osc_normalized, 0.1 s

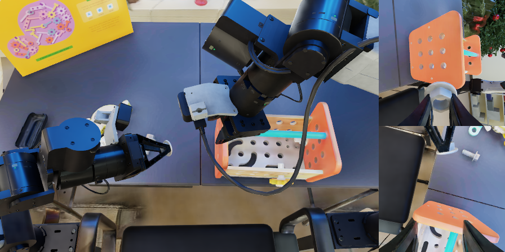R 155 -13 242, -3 37 -93, 97 24 6, 46. L 142 95 179, 36 -82 -45, -8 -51 86, 20. Camera -71 52 670, 48 -3 -88, -4 -100 1

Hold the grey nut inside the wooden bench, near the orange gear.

[-0.018, 0.045, -0.039, 0.000, 0.001, 0.018, 0.05, -0.007, -0.044, 0.017, -0.066, 0.025, 0.005, 0.71]
